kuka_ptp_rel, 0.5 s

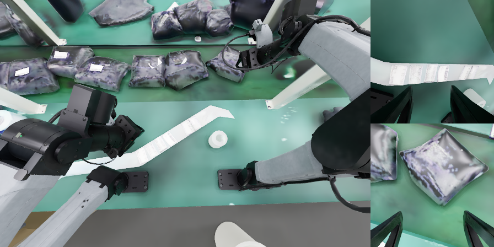R joints -9 100 78 -41 -13 -22, 423 -254 123, 46 16 -87, 29 -96 -2, 78. L joints -20 48 42 -67 9 -65, 147 150 118, 23 -25 -94, 65 -68 34, 49. Camera 50 1 549, 30 -2 -95, -2 -100 2

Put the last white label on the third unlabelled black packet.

END
